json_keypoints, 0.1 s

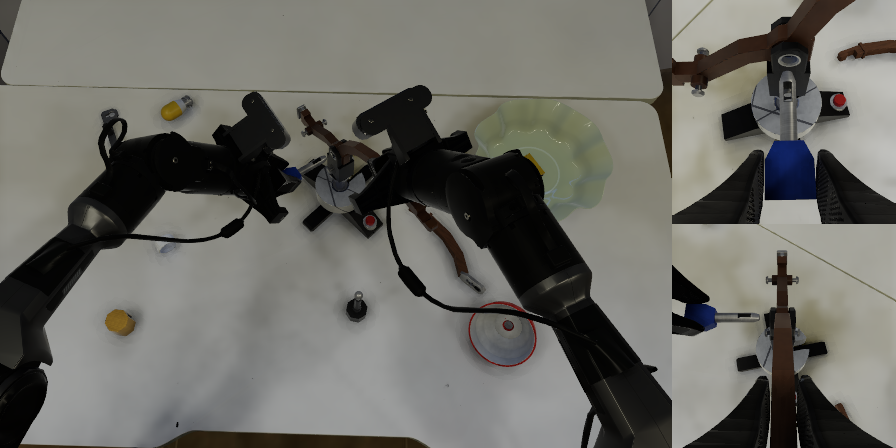R 431 -43 265, 51 40 -76, 62 -79 0, 12. L 448 81 178, 38 -50 -78, -79 -61 1, 25. Camera 106 -16 863, 38 3 -93, 9 -100 0
{"right": {"points": [370.2, -91.2, 356.0, 421.7, -30.9, 264.6, 441.2, -55.8, 264.6]}, "left": {"points": [402.8, 141.9, 271.3, 430.7, 67.8, 178.4, 466.2, 95.2, 178.1]}}

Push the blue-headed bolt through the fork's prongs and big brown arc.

{"right": {"points": [370.0, -91.1, 355.9, 425.3, -35.5, 264.6, 437.6, -51.2, 264.6]}, "left": {"points": [404.5, 139.1, 266.7, 442.5, 72.3, 174.0, 458.4, 84.5, 173.9]}}
